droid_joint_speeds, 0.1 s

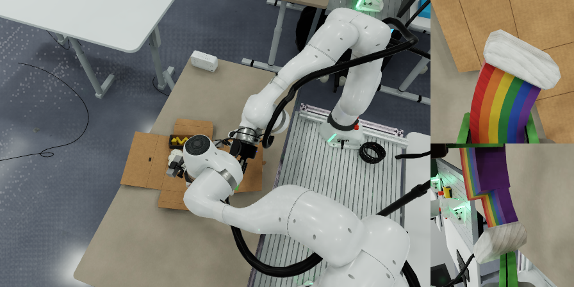R joints -14 17 66 -125 93 154 -36, 373 142 137, 1 88 -47, 0 -47 -88, 0. L joints -18 -4 -5 -124 -2 119 -19, 473 196 137, -1 -1 -100, -2 -100 1, 41. Camera 305 570 1169, 16 -48 -86, -95 -32 0

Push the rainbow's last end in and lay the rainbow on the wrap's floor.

[0.28, 0.30, -0.19, 0.29, -0.32, 0.18, 0.17, 1.00, 0.00, 0.01, 0.00, 0.01, 0.00, 0.00, 0.00, 0.99]
